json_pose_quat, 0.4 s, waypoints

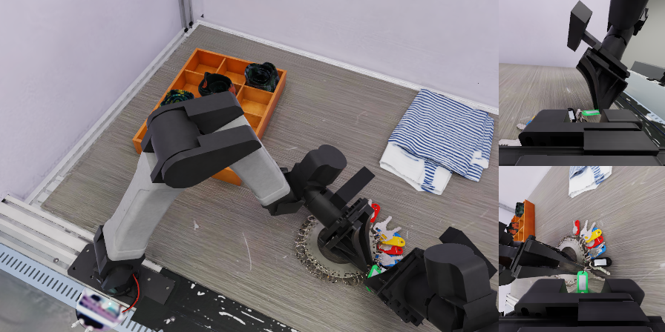R 154 -125 55, 53 41 -74, -12 -83 -55, 18. L 201 -105 32, -37 -91 -16, -92 34 18, 15. Camera -126 -3 719, 53 22 -82, 40 -92 1
{"right": {"position": [0.154, -0.125, 0.055], "rotation": [0.260, -0.922, 0.137, -0.251], "gripper": 0.018}, "left": {"position": [0.201, -0.105, 0.032], "rotation": [0.568, 0.482, -0.591, 0.310], "gripper": 0.015}}

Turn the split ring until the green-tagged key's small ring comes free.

{"right": {"position": [0.155, -0.125, 0.055], "rotation": [0.261, -0.922, 0.137, -0.252], "gripper": 0.000}, "left": {"position": [0.201, -0.109, 0.032], "rotation": [0.568, 0.480, -0.592, 0.310]}}
